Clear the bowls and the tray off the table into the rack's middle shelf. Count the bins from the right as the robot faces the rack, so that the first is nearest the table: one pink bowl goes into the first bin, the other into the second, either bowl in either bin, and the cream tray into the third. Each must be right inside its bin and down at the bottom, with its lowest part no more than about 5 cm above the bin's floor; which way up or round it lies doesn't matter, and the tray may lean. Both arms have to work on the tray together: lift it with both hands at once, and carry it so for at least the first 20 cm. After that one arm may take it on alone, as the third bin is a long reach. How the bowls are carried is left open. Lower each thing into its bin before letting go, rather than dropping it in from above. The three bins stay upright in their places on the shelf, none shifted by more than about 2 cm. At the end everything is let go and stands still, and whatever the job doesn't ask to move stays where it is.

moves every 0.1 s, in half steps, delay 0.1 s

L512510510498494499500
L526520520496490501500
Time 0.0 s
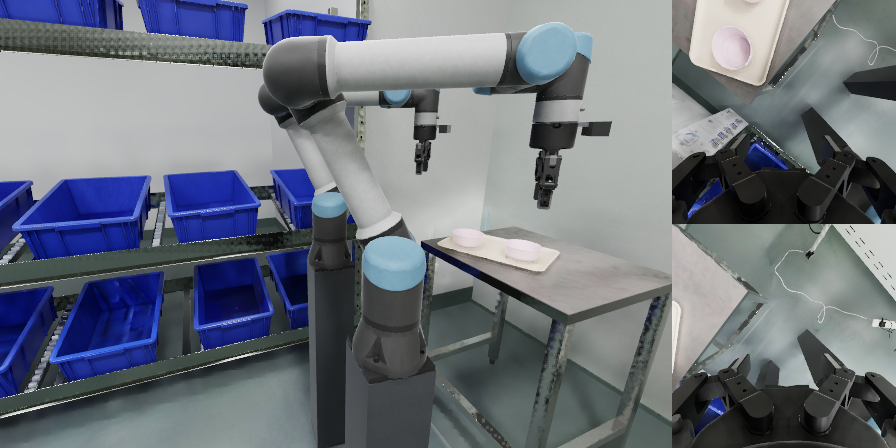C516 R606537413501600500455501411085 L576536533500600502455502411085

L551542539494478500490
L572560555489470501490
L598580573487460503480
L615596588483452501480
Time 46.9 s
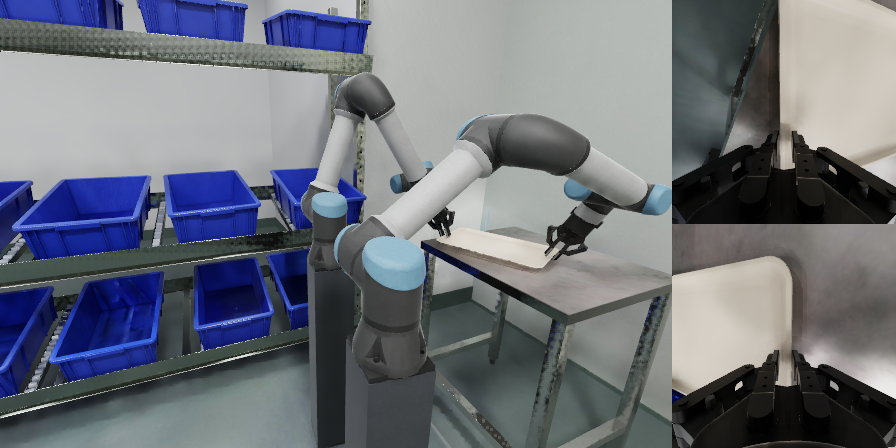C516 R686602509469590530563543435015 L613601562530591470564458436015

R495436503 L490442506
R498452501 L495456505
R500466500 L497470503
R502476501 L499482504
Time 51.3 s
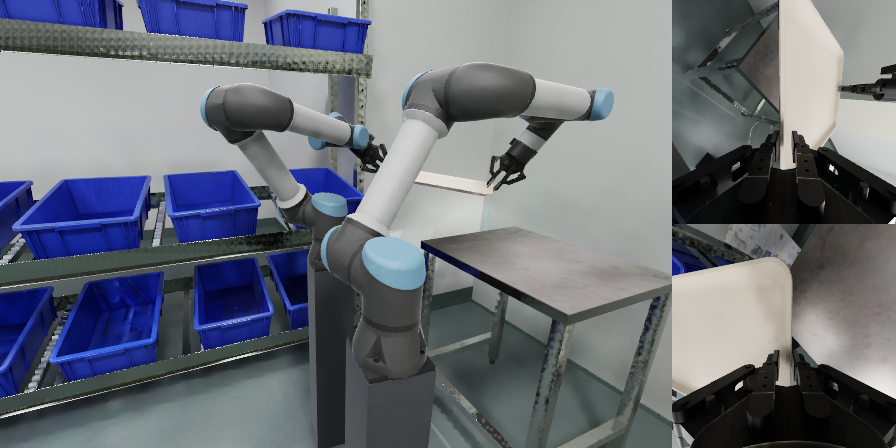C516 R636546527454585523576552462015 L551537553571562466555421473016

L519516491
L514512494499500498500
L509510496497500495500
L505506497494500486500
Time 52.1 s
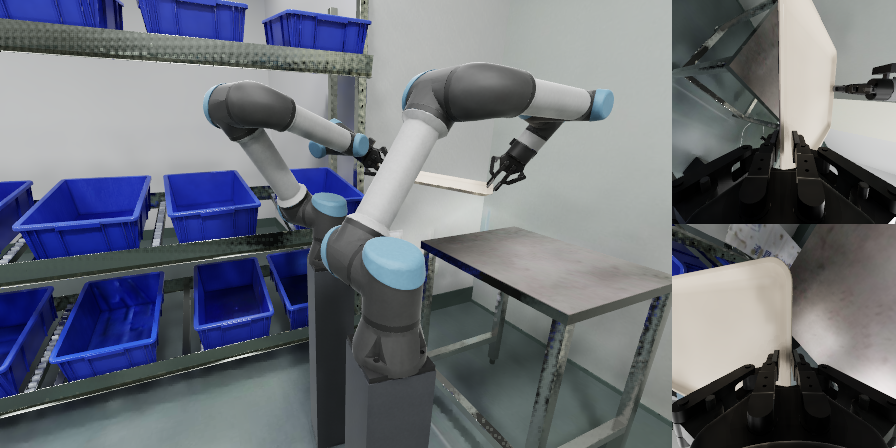C516 R636546527454585523576552462015 L553538552576554464549416476016

L496502501489500478484
L498504501493500488484
L498504501497500495490
L499504502499500498490
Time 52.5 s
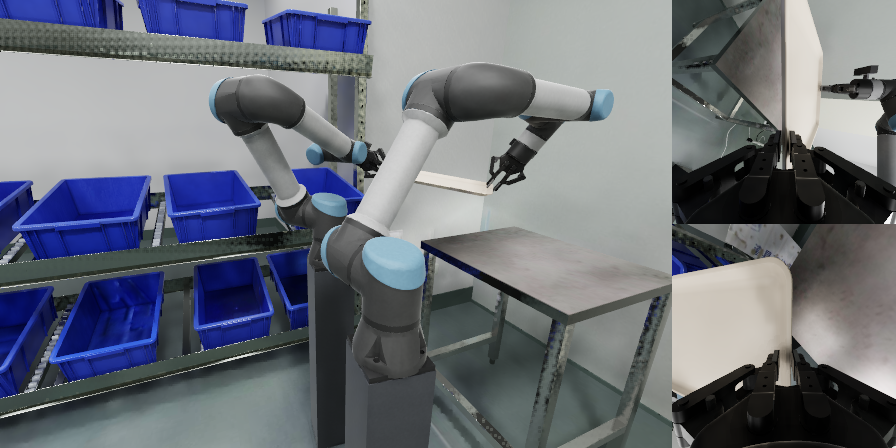C516 R635546527453585524576552462015 L552538552581545461540411480010

L500502500499500498490
L500502500498500499490
hold
hold
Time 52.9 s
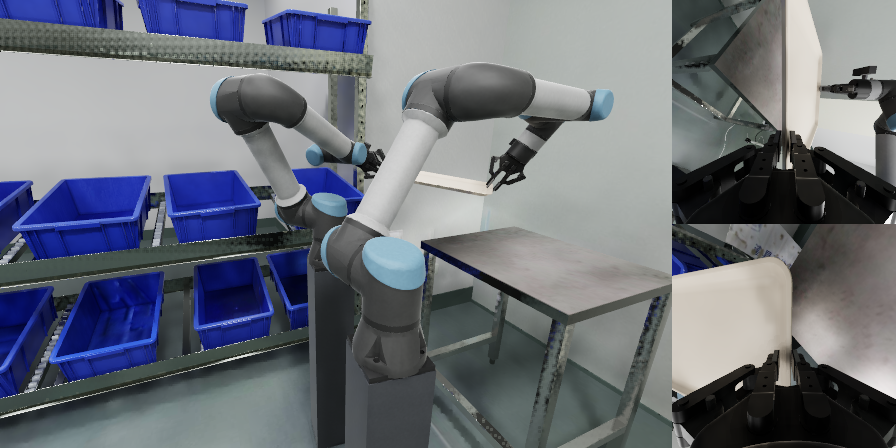C516 R635546527453585524576552462015 L552539552581544461539410481010

hold
hold
R502500501500500500535
R502500501500500500535
R502500501500500500535
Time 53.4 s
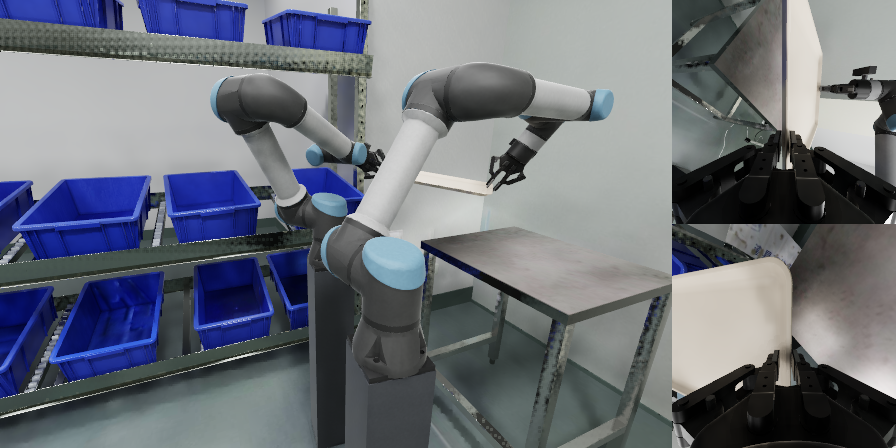C516 R635546527453585524576552462015 L552539552581544461539410481010

R502500501500500500535
R514476494500500500525
R527454487500500500511
R544430462
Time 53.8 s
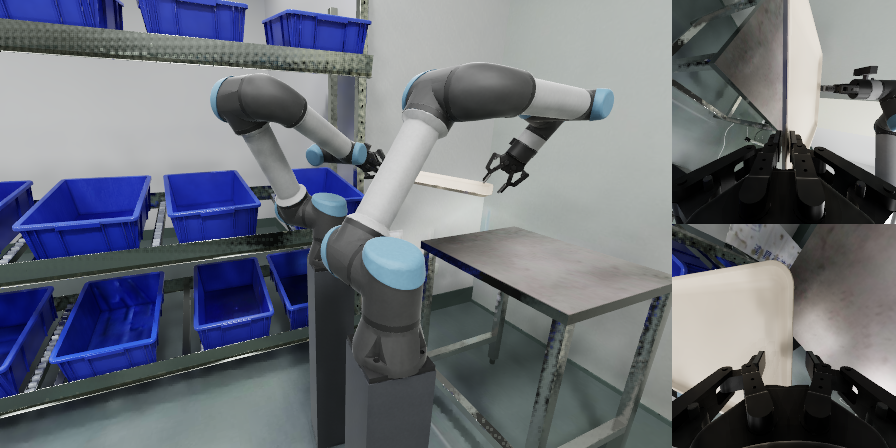C516 R636545527454585524576552462050 L552539552581544461540410481010

R556414439
R560426403 L484496506
R558442375 L468496512502498501490
R554462351 L435494523503494503490
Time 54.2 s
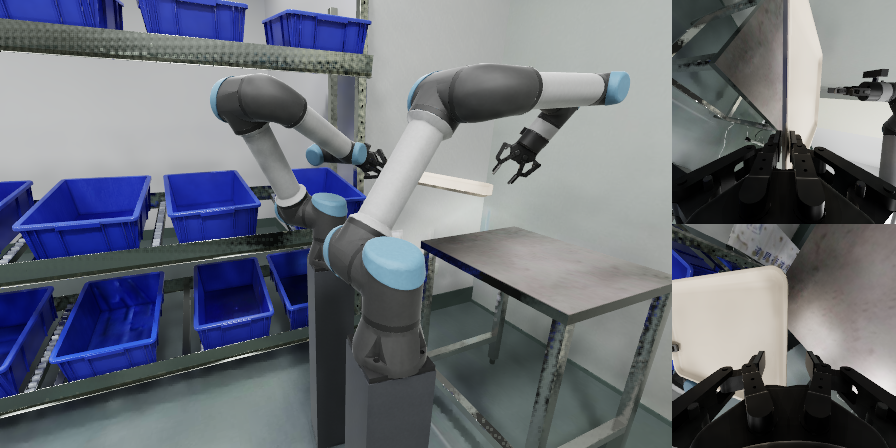C516 R642537521454585523577552462050 L552539552581544461540410481010

R549474337 L408490531503492503490
R545482330 L372488541503488505490
R542486327 L345484550502486507490
R539488330 L320482556502484507490
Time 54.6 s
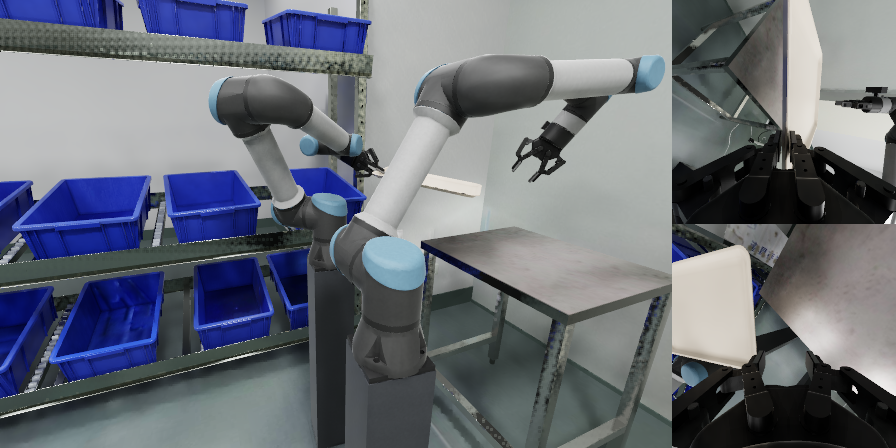C516 R648533502454585523577552462050 L542538556581546464542411481010

R537490336 L303482557502484507490
R530492361 L291482556501484504490
R526494385 L286482554501486502490
R516496421 L282484553499486502490
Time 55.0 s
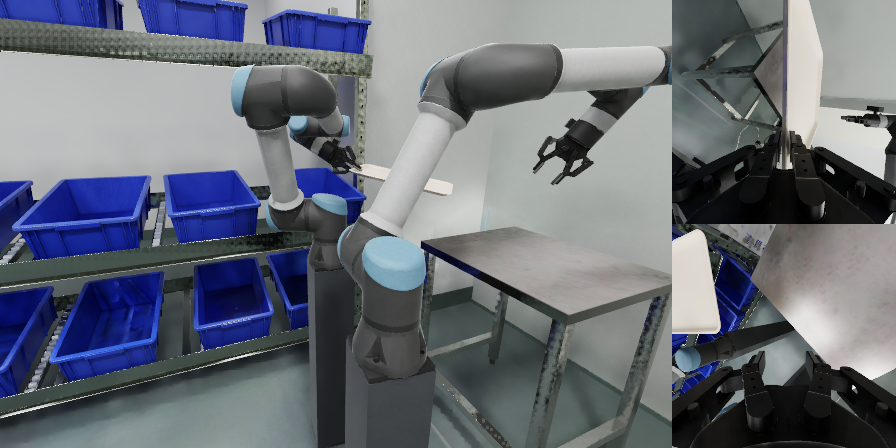C516 R653532483454585523577552462050 L520536564582550470547413483010

R510496451 L280486553500488500490
R504498472 L278490552500488500490
R500498485 L278492552500490500490
R498498493 L276494552500490500490
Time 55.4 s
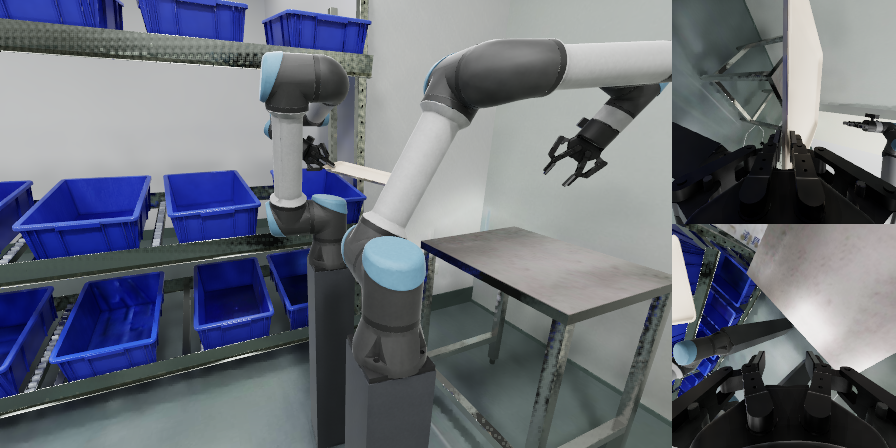C516 R655531476454585523577552462050 L494535571582551475548414485010

R497498495 L276496552498490499490
L276496552499488498490
L274498549499488498490
L275498539499482498490
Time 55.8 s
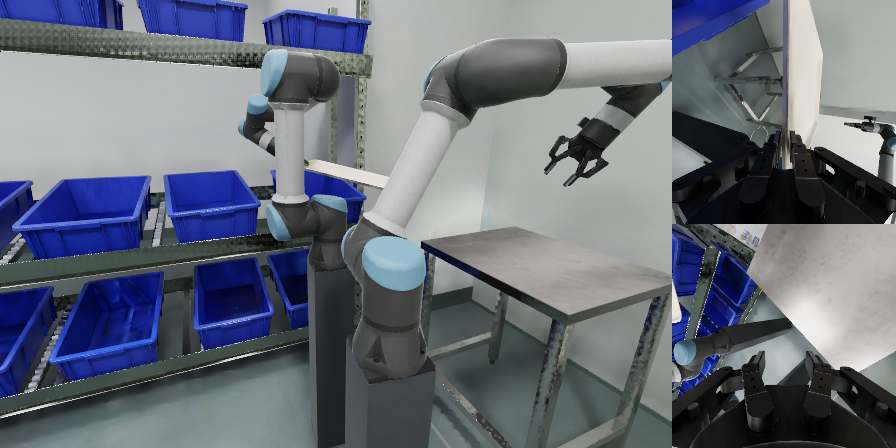C516 R655531475454585524576552462050 L467533578583551478549414487010

L277498531501478498490
L279500517501472498490
L280500507501466496490
L284502492501456496490
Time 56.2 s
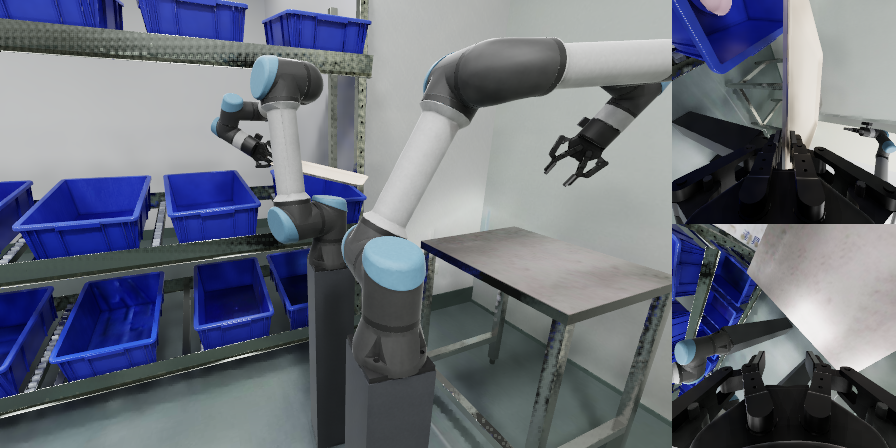C516 R654531475453585524576552462050 L441533582585550486550414491010

L288502478502450494490
L294502463502442494490
L299502454502436494490
L310502443502430492490
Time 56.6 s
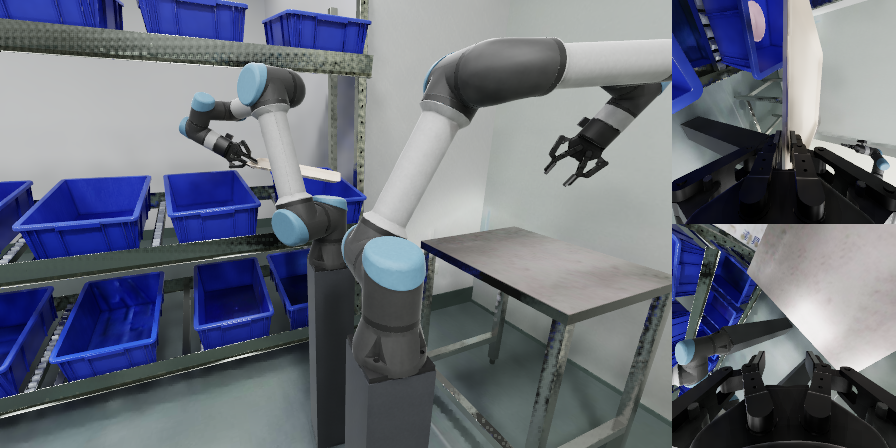C516 R654531475453585524576552462050 L416532581587549503549413500010

L318502437502426492490
L328502431502422492490
L333502429502422492490
L335504429502422492490
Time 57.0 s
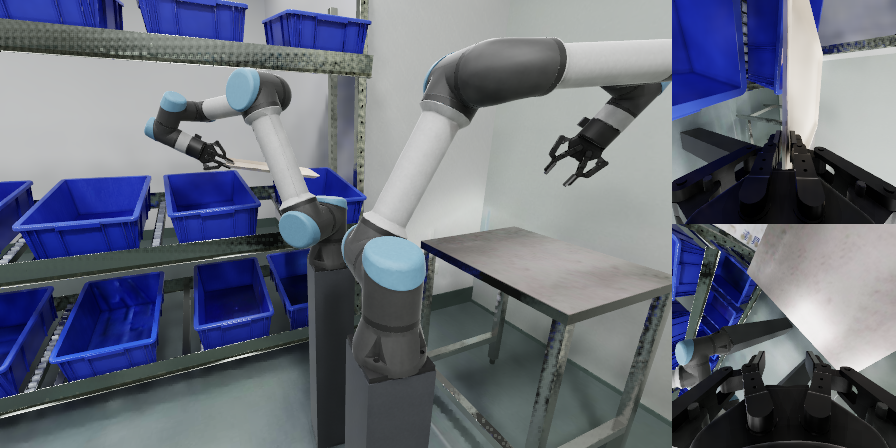C516 R654531475453585524576552462050 L394532574583547529545412514010

L335504429504422493490
L333506430504422493490
L328508431504420493490
L324510432504420495490
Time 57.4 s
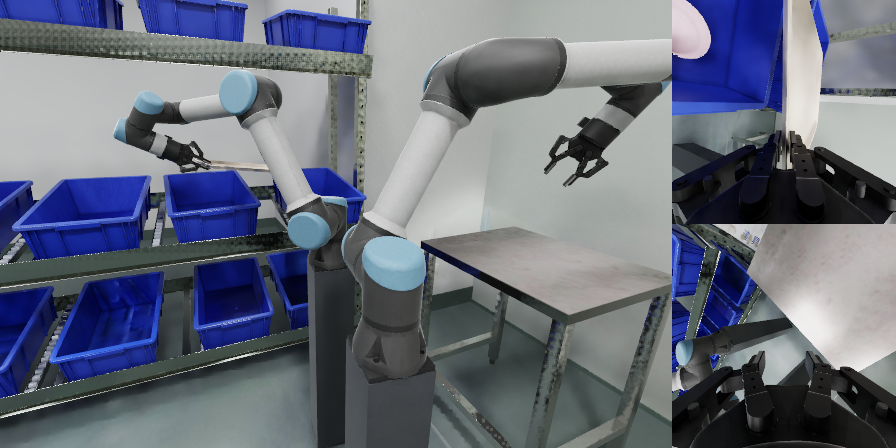C516 R654531475453585524576552462050 L372532565569544558535410527010

L319512433504420495490
L315514432504422495490
L312516431504422495490
L307518432505422495490
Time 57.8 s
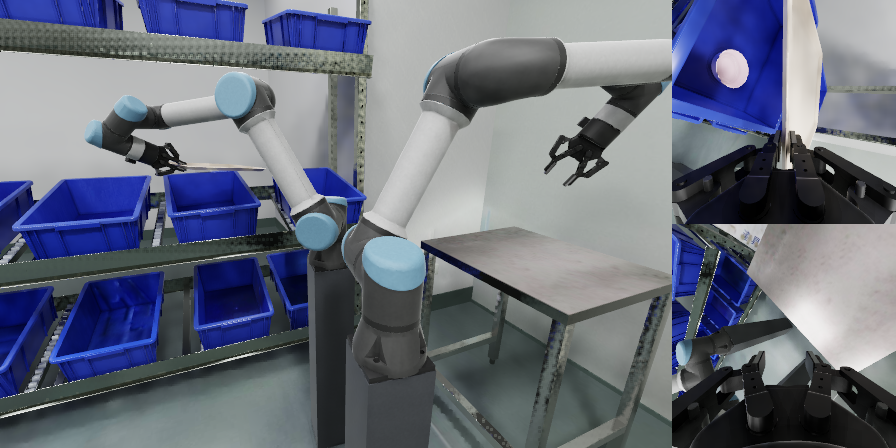C516 R654531475454585524576552462050 L353533558550543576524410535010

L303522431505422497490
L299526432505422497490
L296530429505422497490
L292534427505422497490
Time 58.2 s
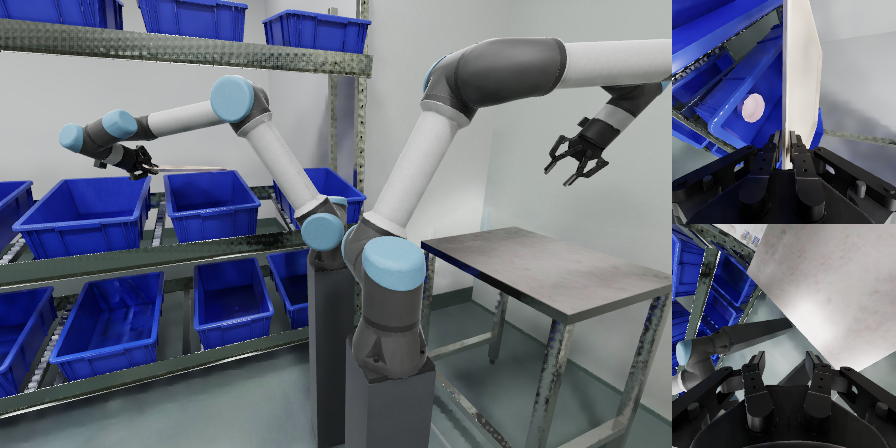C516 R654531475454585524576552462050 L326535550519541589510409540010

L290536427505422497490
L296536429504424499490
L301534430504428499490
L322530438504436499490
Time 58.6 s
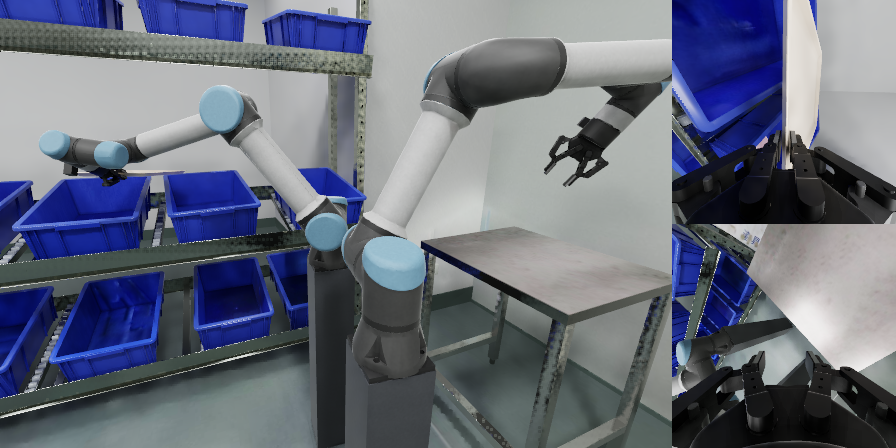C516 R654531475454585524576552462050 L304539543494541591498409541010

L343528444504444499490
L376524455504456499490
L403520462502464501490
L437516474502476501490
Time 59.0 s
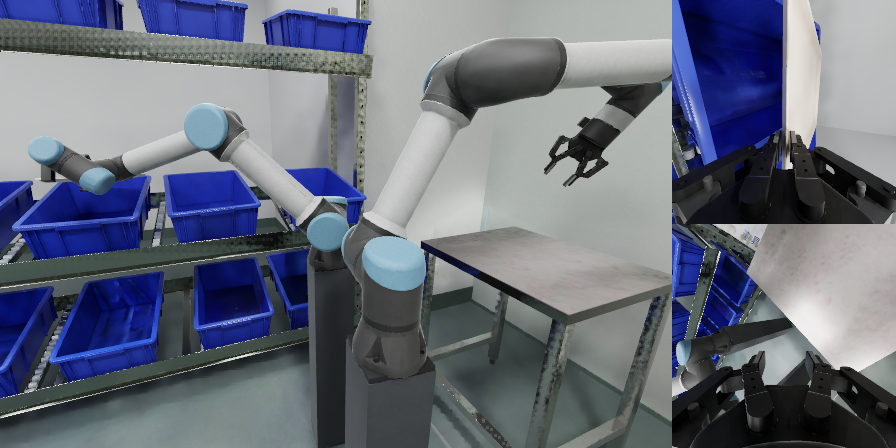C516 R654531475454585524576552462050 L283542536471539587488408537010

L461512483500486500490
L478508488500492500490
L490508493
L493506494
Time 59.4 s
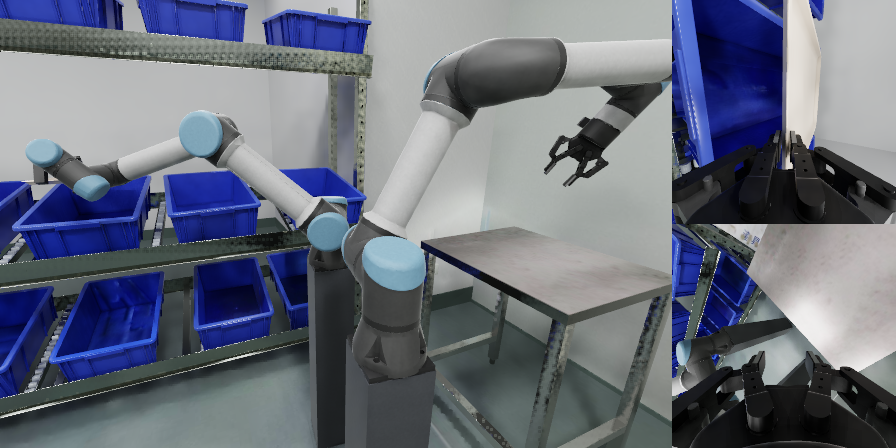C516 R654531475454585524576552462050 L279542534466539586486408536010

L495506495
L497506495
L499504496
hold
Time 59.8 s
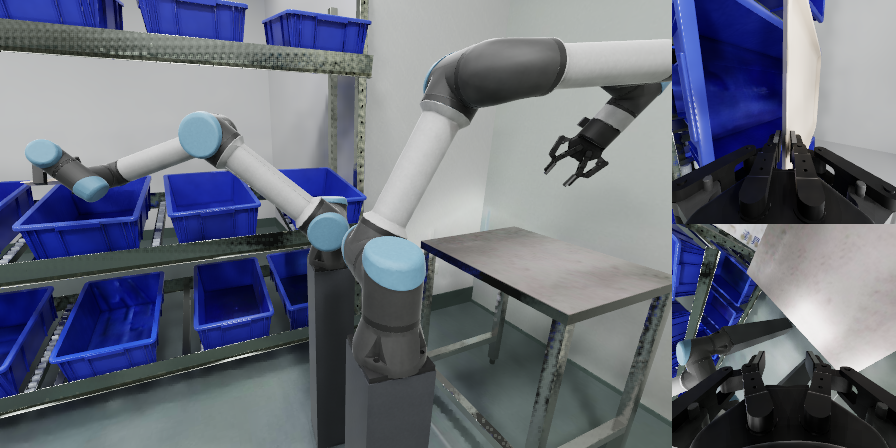C516 R654531475454585524576552462050 L278543534466539585485408536010

hold
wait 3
L496510513
L491520526502500501490
L482538549504500501490
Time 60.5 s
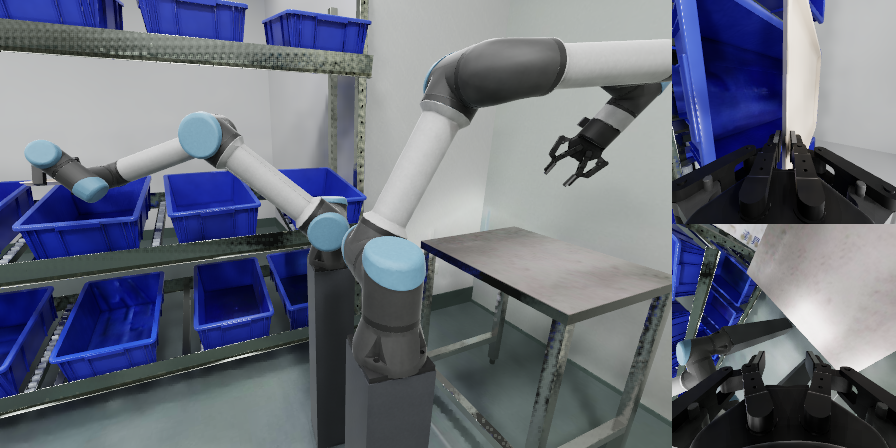C516 R654531475454585524576552462050 L278544534465539585485408536010

L475552568
L468566585506502502490
L464574598
L464578598500502500490
